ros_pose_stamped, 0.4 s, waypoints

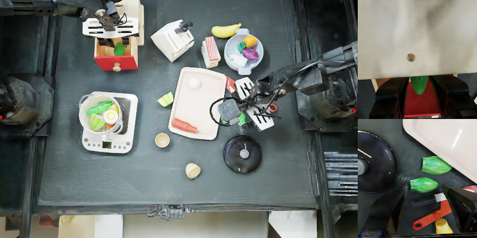R -42 -202 25, -11 21 -97, 93 38 -2, 61. L 181 167 63, 12 0 -99, 1 -100 0, 29. Camera -230 -19 806, 22 1 -97, -2 -100 -1
right_pose: {position: {x: -0.0420, y: -0.2023, z: 0.0250}, orientation: {x: -0.555, y: -0.823, z: -0.057, w: 0.105}}
right_gripper: {position: 0.0613}
left_pose: {position: {x: 0.1807, y: 0.1675, z: 0.0634}, orientation: {x: -0.998, y: -0.006, z: -0.059, w: 0.001}}
left_gripper: {position: 0.0293}

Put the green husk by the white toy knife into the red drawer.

right_pose: {position: {x: -0.0400, y: -0.2043, z: 0.0090}, orientation: {x: -0.555, y: -0.824, z: -0.054, w: 0.103}}
right_gripper: {position: 0.0624}
left_pose: {position: {x: 0.1808, y: 0.1695, z: 0.0414}, orientation: {x: -0.998, y: -0.011, z: -0.056, w: 0.005}}
left_gripper: {position: 0.0250}
